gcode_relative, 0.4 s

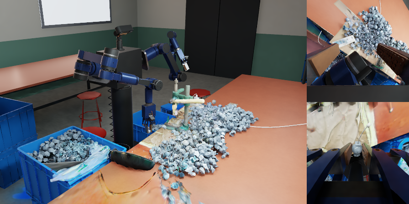R 316 -166 74, 0 -1 -100, -38 -93 1, 22. L 231 526 335, 52 1 -86, 54 -78 32, 75. Camera 1238 -1480 860, -53 78 -34, 83 56 0

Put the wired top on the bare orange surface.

T1 G91 G1 X34.6 Y-76.5 Z0.4 A-0.1 B0.2 C27.1 S0.0
